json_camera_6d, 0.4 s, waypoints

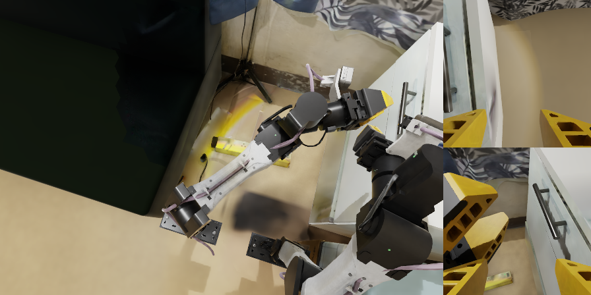R 337 -19 546, 39 -60 70, 89 44 -12, 53. L 341 -88 575, 98 -18 -9, -13 -23 -96, 42. Camera 1321, 1 -28 -96
{"right": {"position": [0.337, -0.019, 0.546], "rotation": [0.235, -0.664, -0.709, 0.890, 0.440, -0.117], "gripper": 0.053}, "left": {"position": [0.341, -0.088, 0.575], "rotation": [-0.156, -0.956, 0.250, -0.135, -0.230, -0.964], "gripper": 0.042}}

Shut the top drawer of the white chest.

{"right": {"position": [0.337, -0.019, 0.546], "rotation": [0.234, -0.663, -0.711, 0.890, 0.440, -0.117], "gripper": 0.054}, "left": {"position": [0.365, -0.083, 0.661], "rotation": [-0.143, -0.945, 0.293, 0.027, -0.300, -0.954], "gripper": 0.042}}
